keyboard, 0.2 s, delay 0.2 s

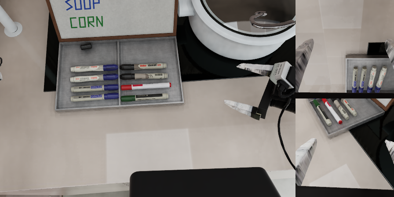R 213 555 243, -84 32 44, 47 0 88, 100. L -360 557 209, -16 99 0, -6 -1 100, 100. Camera 684, 0 94 35, 100 0 0

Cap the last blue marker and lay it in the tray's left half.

L> d1 s1
